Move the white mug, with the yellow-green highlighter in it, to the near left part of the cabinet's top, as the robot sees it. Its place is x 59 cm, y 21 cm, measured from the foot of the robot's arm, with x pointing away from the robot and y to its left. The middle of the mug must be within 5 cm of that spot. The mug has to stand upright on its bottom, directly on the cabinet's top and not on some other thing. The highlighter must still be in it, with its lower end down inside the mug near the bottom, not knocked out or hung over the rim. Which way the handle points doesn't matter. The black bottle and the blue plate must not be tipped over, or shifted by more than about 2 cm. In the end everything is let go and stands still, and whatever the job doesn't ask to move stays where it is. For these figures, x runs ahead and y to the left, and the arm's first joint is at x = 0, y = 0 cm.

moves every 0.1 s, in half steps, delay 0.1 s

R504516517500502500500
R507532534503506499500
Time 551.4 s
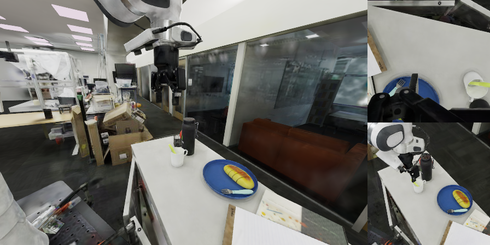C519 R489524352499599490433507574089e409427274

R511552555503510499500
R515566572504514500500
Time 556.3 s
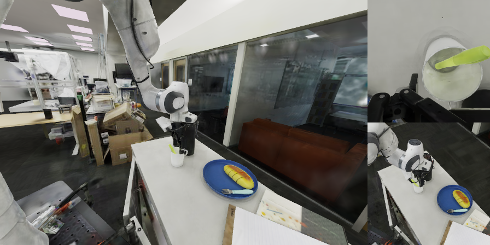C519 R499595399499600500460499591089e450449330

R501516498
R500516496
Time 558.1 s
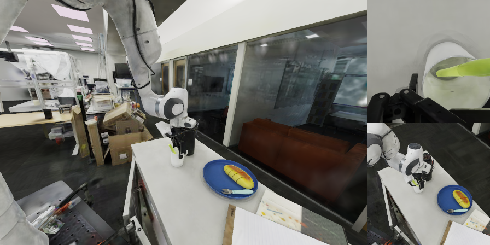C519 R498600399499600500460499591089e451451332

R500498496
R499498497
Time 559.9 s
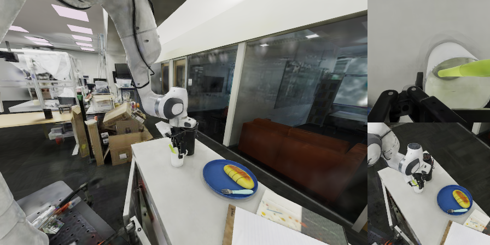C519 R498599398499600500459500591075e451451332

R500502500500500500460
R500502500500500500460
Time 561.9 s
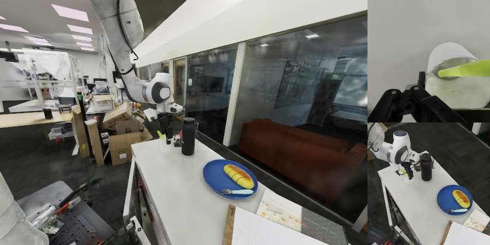C519 R481585409501600502459499591073e440443329

R426496556
R432496558
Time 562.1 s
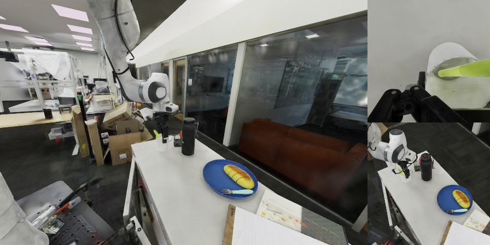C519 R474585413501600502459499591073e437443330

R429498563
R430502568
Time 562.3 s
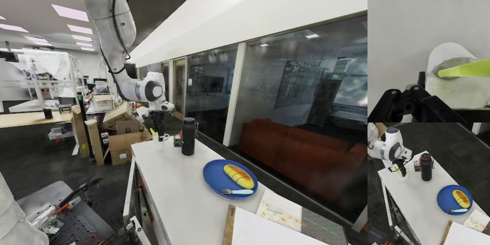C519 R470584416501600502459499591073e436443331

R435506566
R432512569
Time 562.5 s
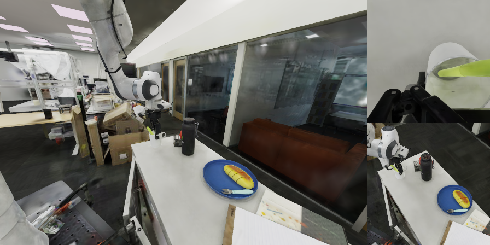C519 R463583421501600502459498591073e434444332

R431516571
R437518567
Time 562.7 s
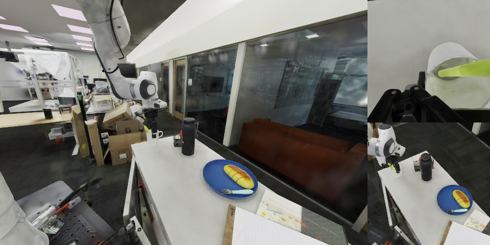C519 R458584425501600502459498591073e432445334

R437532567
R442542564
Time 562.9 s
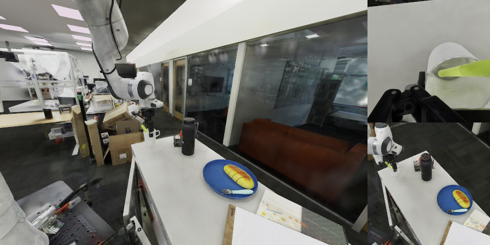C519 R453585429501600502459498591073e431447337

R452544556
R463550545
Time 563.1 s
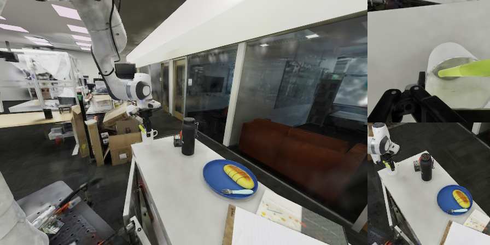C519 R450586431501600502459498591073e430448339

R475552537
R482548532
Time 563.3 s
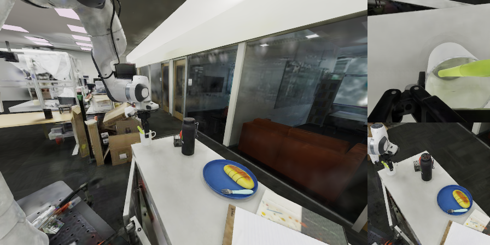C519 R447590433501600502459499591073e430451341

R488538528
R493534525
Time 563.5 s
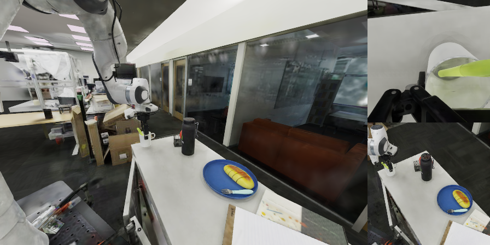C519 R446593434500600500459500591073e430453344

R494530524
R497530523
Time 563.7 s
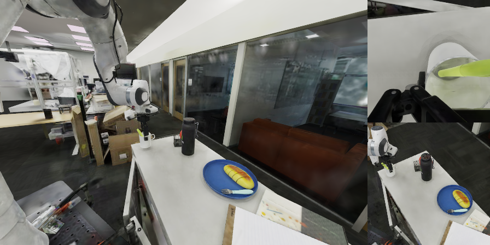C519 R445595434500600500459500591073e430454345

R495526522
R497528523
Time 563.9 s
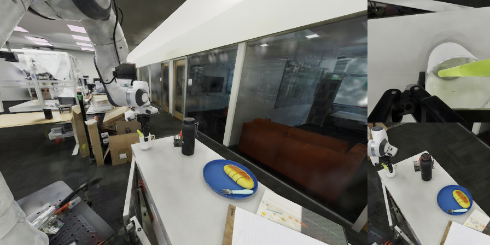C519 R445596434500600500459500591073e430455345

R497528523
R497526523
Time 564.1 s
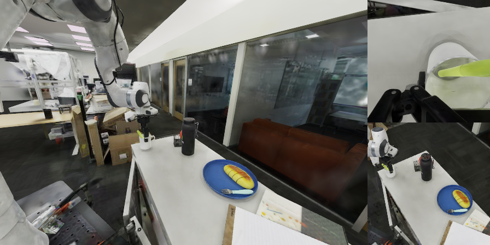C519 R445597434500600499459501591073e430456346

R498524521
R498518521
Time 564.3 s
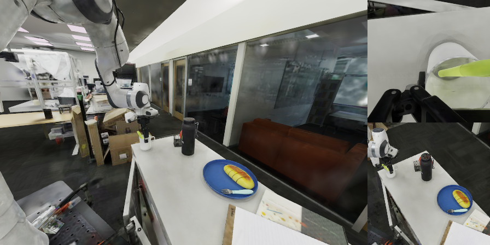C519 R445598434500600499459501591073e430456346

R498514521
R498512521
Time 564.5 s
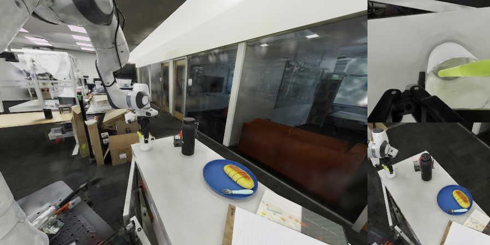C519 R445599434500600499459501591073e430457347

R498510521
R497510518
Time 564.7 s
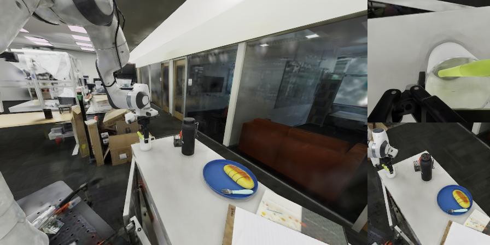C519 R445599435500600500459500591073e430457347

R497510512
R496508505
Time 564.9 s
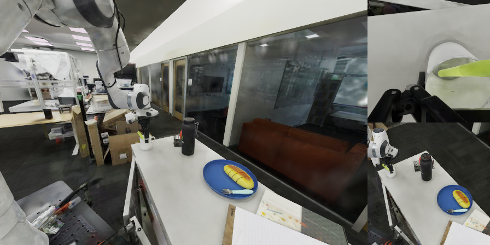C519 R445599437500600500459500591073e431458348

R496508500
R495508496
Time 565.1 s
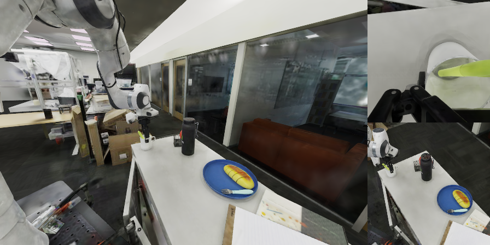C519 R445599437500600501459499591073e431458348

R495508496
R495506496
R495506496497500501517
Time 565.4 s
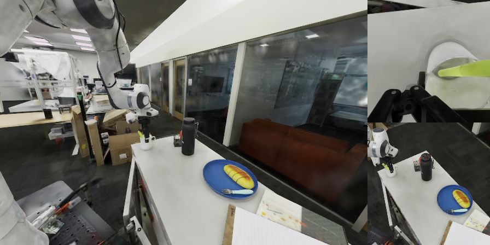C519 R445599438500600501459499591073e431458348

R495506496497500501517
R496506494497500501517
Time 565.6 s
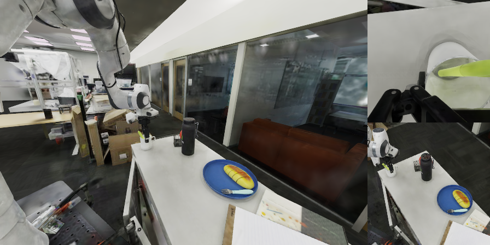C519 R445600438500600501459499591079e431459348

R498504495497500501511
R501496498
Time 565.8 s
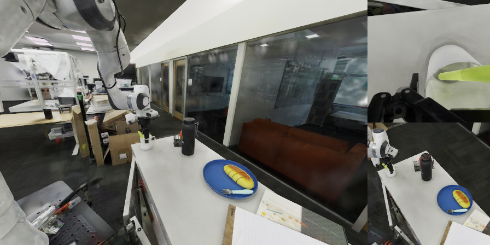C519 R445601437500600500459500591088e431459349

R503490499
R503488499
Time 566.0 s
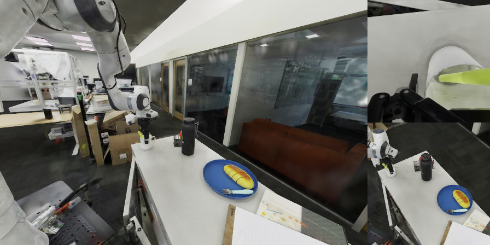C519 R445601437500600500459500591089e431460349

R502490496
R501492494
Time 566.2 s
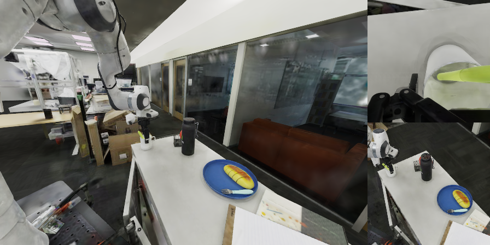C519 R445601438500600500459500591089e431460349

R501492492
R501492494
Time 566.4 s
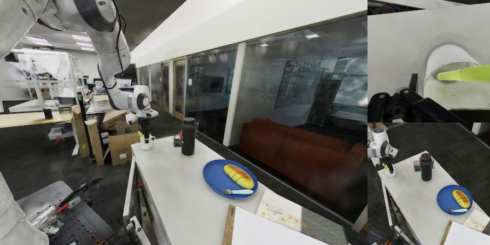C519 R445601438500600500459500591089e431460349

R501494494
R499480491
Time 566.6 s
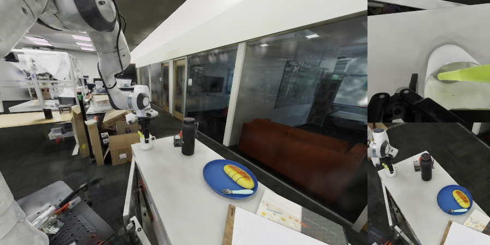C519 R445601438500600500459500591089e431459349

R499468487
R498442484
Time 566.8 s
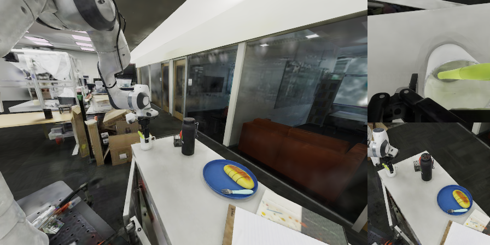C519 R445599438500600499459501591089e430459348

R497422481
R497408481
